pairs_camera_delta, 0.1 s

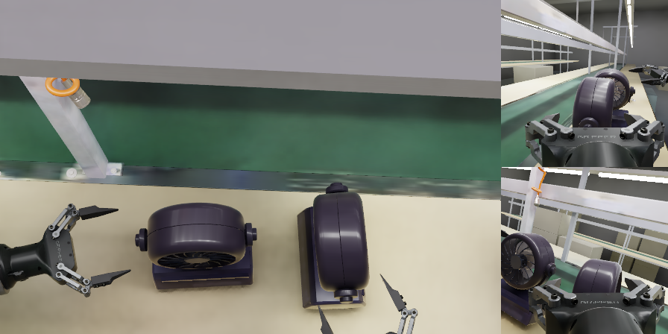R 146 183 927, -40 -83 39, 88 -47 -10, 101. L -198 113 981, 96 -21 19, 27 88 -39, 102. Camera 1151, 0 -36 -93

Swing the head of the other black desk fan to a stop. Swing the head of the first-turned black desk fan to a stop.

R: position x=+2 y=+3 z=+13 rotation rx=+1.1 ry=+0.6 rz=+5.7 grip=+1 | L: position x=+11 y=-5 z=+2 rotation rx=+1.5 ry=+3.4 rz=+3.0
